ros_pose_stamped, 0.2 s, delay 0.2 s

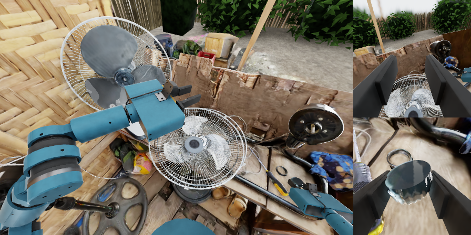R 469 -500 47, 76 -8 -64, -8 -100 2, 41. L 531 12 518, 63 -77 -15, -78 -61 -13, 34. Camera 270 4 727, 64 14 -76, 13 -99 -7
right_pose: {position: {x: 0.4695, y: -0.5000, z: 0.0473}, orientation: {x: 0.905, y: -0.034, z: 0.424, w: 0.027}}
right_gripper: {position: 0.0411}
left_pose: {position: {x: 0.5312, y: 0.0122, z: 0.5179}, orientation: {x: 0.661, y: -0.369, z: 0.608, w: 0.240}}
left_gripper: {position: 0.0342}

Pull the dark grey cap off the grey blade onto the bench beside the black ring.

right_pose: {position: {x: 0.4730, y: -0.5074, z: 0.0263}, orientation: {x: 0.907, y: -0.036, z: 0.419, w: 0.024}}
right_gripper: {position: 0.0355}
left_gripper: {position: 0.0337}
